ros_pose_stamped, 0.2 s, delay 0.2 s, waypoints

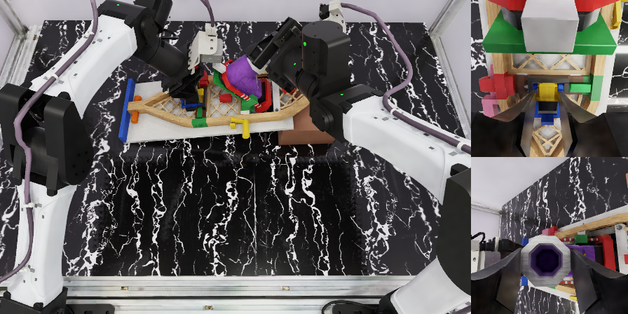R 475 -72 198, 87 35 -34, 0 -70 -71, 53. L 474 68 88, 1 -68 -73, -100 -1 0, 24. Camera -10 -11 724, 45 -1 -89, 0 -100 1
right_pose: {position: {x: 0.4749, y: -0.0724, z: 0.1984}, orientation: {x: -0.795, y: 0.197, z: -0.467, w: 0.334}}
right_gripper: {position: 0.0533}
left_pose: {position: {x: 0.4742, y: 0.0677, z: 0.0881}, orientation: {x: 0.663, y: -0.654, z: 0.259, w: 0.256}}
left_gripper: {position: 0.0244}

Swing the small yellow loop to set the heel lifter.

right_pose: {position: {x: 0.4742, y: -0.0729, z: 0.1984}, orientation: {x: -0.798, y: 0.194, z: -0.462, w: 0.335}}
right_gripper: {position: 0.0396}
left_pose: {position: {x: 0.4733, y: 0.0537, z: 0.0890}, orientation: {x: 0.646, y: -0.660, z: 0.275, w: 0.268}}
left_gripper: {position: 0.0214}
